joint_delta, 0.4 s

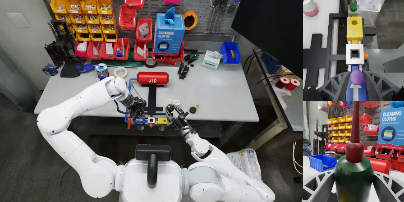R joints 71 24 -106 -133 46 -12 -11, 434 -86 153, 82 56 6, 56 -83 0, 44. L joints -37 -42 36 -101 -64 30 -58, 396 69 105, 0 -47 -88, -100 0 0, 20. Camera -143 2 1061, 56 2 -83, 5 -100 1

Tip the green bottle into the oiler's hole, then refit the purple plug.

R515522476486475513493456 L500500500500500500500480
